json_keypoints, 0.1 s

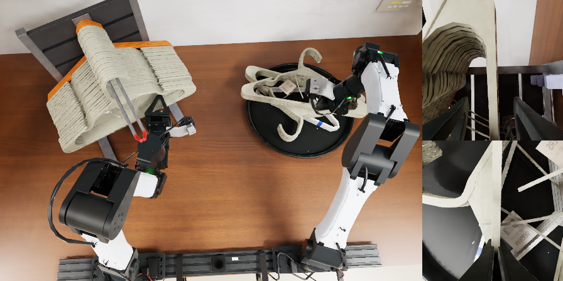R 439 -338 85, 7 34 -94, 97 -24 -1, 6. L 439 146 156, 100 -3 -2, -2 2 -100, 46. Camera 24 13 900, 36 -1 -93, -5 -100 -1
{"right": {"points": [430.5, -379.3, 197.1, 426.4, -335.3, 84.9, 451.4, -341.4, 84.5]}, "left": {"points": [319.6, 149.7, 158.7, 438.8, 147.0, 123.4, 440.1, 145.9, 189.2]}}

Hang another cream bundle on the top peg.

{"right": {"points": [430.9, -379.3, 209.0, 429.5, -335.8, 96.7, 449.0, -340.6, 96.4]}, "left": {"points": [309.0, 148.3, 157.7, 428.3, 145.5, 122.4, 429.5, 144.5, 188.4]}}
